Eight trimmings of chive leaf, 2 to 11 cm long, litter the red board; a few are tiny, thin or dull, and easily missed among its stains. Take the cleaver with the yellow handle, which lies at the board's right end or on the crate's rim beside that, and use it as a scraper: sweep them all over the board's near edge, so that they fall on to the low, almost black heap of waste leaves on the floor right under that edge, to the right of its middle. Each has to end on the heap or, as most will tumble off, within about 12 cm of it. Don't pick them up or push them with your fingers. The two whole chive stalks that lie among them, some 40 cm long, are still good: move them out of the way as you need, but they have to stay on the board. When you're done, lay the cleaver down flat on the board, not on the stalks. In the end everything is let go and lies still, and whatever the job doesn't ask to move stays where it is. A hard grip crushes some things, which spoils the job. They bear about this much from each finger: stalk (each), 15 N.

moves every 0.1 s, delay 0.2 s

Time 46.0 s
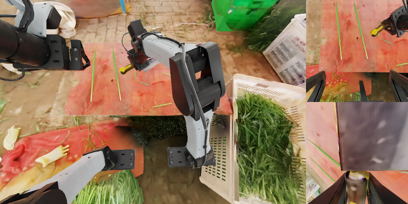C569 R475628351462587532556549433030 L442569303499588548600499503097

R499489501
R499490501
R500491501
R500495500
hold
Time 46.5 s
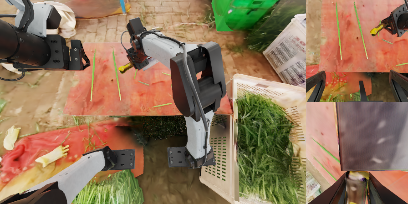C569 R475626352461586534556551435030 L442569303499588548600499503097

hold
R501502500
R501502499
R500502499
R500502500
R500502499
R500502499
R501502500
R501502500
R473498510503504501490
R446493521507509502490
R423499530510513502490
R419519530508515501490
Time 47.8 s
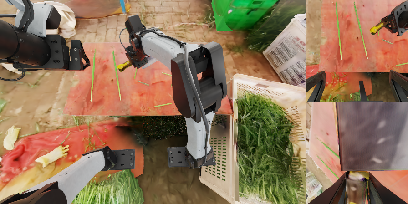C569 R471621354461583539553555436030 L442569303499588548600499503097

R437546527504517498490
R456560527502517496490
R484563521499514495490
R502558516499511497490
R511550508497507497490
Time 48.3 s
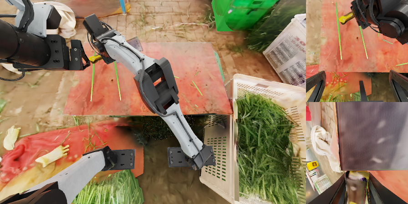C569 R438623363461575554543566439030 L442569303499588548600499503097

R513549501495505495490
R517558491490503492490
R518562487488502491490
R520558474484499488490
R522552461481497487490
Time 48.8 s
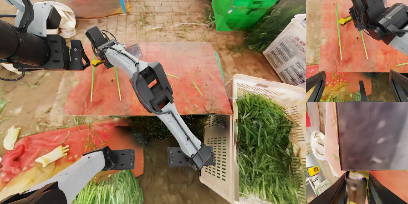C569 R437632364464575555539566436030 L442569303499588548600499503097

R523543451484494490490
R523532443487494494490
R525527438490493496490
R525526435491493497490
R526525435491493497490
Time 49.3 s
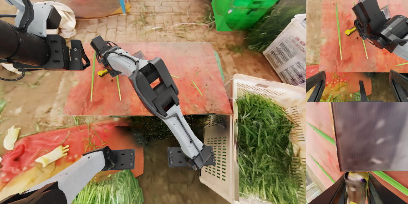C569 R444639352469583546548555432029 L442569303499588548600499503097

R527524436491493497490
R529523438492494497490
R531522439492494497490
R533522440492495497490
R533521441493496497490
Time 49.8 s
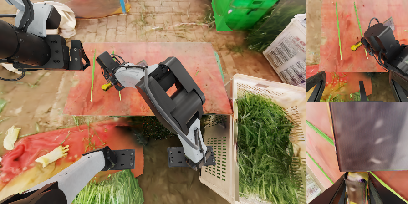C569 R452639331465583542553555435029 L442569303499588548600499503097

R535520443494497498490
R536519444494498498490
R539519445494499498490
R540520446493499497490
R541520448493500496490
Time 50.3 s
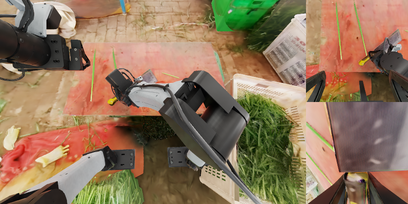C569 R463638311461583540555556438029 L442569303499588548600499503097

R542519451494502497490
R541516454495503498490
R540513459497504498490
R538512464498505498490
R539514468498506497490
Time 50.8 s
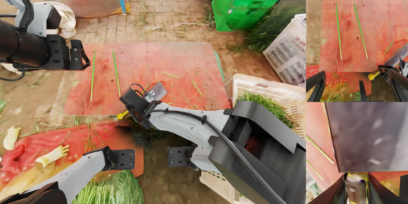C569 R476639292459583538555555437029 L442569303499588548600499503097

R539514471498506497490
R540515473498506496490
R539516473498505495490
R539517473498505495490
R538517473498504495490
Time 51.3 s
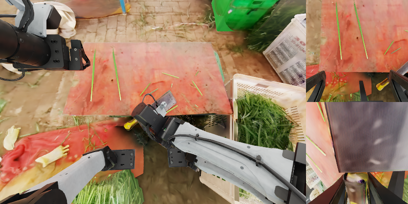C569 R487637280456580540549559436029 L442569303499588548600499503097

R538517474498504495490
R534513477498503495490
R530507482499503495490
R521490492499503493490
R514476501500503492490
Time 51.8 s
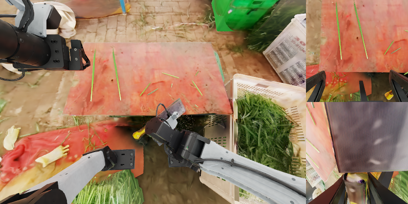C569 R498635270455579541547560435029 L442569303499588548600499503097

R504468534501508493490
R495466564503512496490
R499484566501511494490
R502500550498506492490
R502508525496500493490
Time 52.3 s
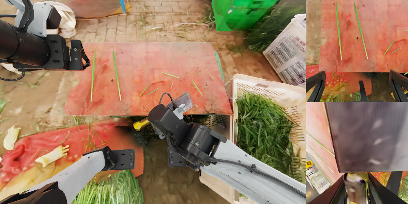C569 R501622281462579548539561431029 L442569303499588548600499503097

R499507512497498495490
R499506504498497497490
R500507503498498497490
R501507502498499497490
R501508502497499497490
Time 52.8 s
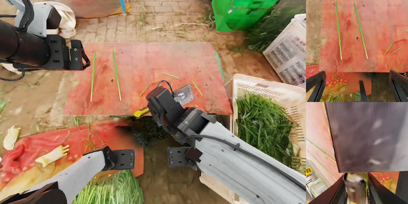C569 R501622289467581549539559429029 L442569303499588548600499503097

R501506502498499497490
R500503502
hold
hold
hold
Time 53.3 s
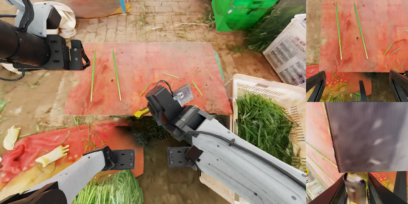C569 R501623290469583547541556428029 L442569303499588548600499503097

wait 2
R474504512499492500490
R448506524499483501490
R428508532499475501490
R423508530499471500490
R422511528499468500490
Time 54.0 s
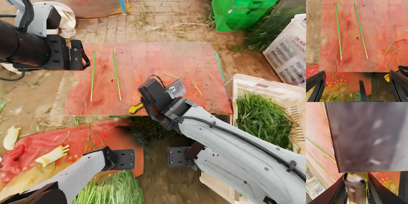C569 R491625297465583545546556431029 L442569303499588548600499503097

R421513528499467501490
R440521517499473502490
R459527507498479503490
R481528494497486502490
R490525490496491501490
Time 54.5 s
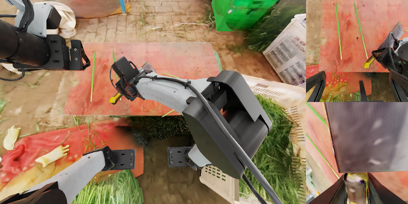C569 R463631313453583530566556449029 L442569303499588548600499503097

R499524485494495500490
R505528480492497498490
R518527471491500497490
R531525462491502496490
R544520454491506497490
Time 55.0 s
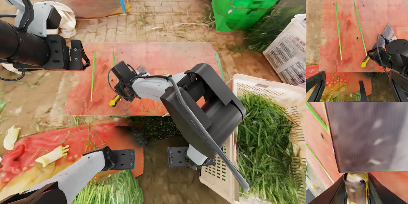C569 R460639313450583525569556454029 L442569303499588548600499503097

R553519449490509497490
R556517450491514497490
R557516453492517497490
R558515457493522498490
R557513461494525499490
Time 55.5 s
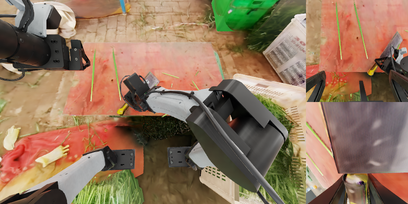C569 R473640301450583526566556449030 L442569303499588548600499503097

R555511466495529499490
R552509470496531500490
R549508475497531501490
R545507477498530501490
R541508474499522501490
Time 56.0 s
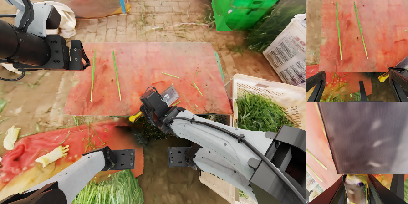C569 R492640290458582538547556431030 L442569303499588548600499503097

R538511469498515500490
R530503474499509499490
R520492482499506499490
R511476500501505498490
R505461516502505498490
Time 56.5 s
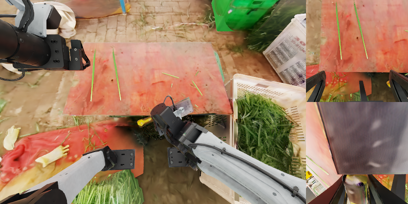C569 R504637281465582546531556423030 L442569303499588548600499503097

R496457550504508500490
R495467572504510499490
R497487564501508497490
R499501545498504496490
R498500522
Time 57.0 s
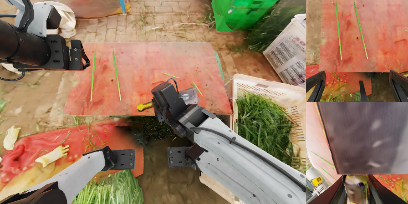C569 R505624297472581551522557421030 L442569303499588548600499503097

R498499509
hold
hold
hold
R498503529501504501490
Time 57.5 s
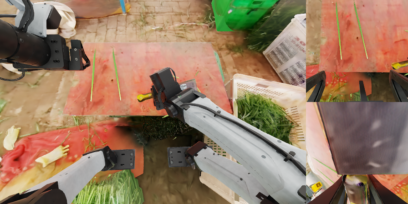C569 R505624305476582551521556420030 L442569303499588548600499503097

R497505559501508501490
R496506580501511501490
R497505581501511500490
R496504581502511501490
R497503582502511501490
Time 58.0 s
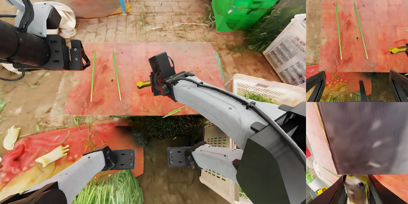C569 R503625326480582554513557419030 L442569303499588548600499503097

R499505584503513501490
R501507583502514501490
R503515569501513500490
R504520557501512500490
R505526531500509500490
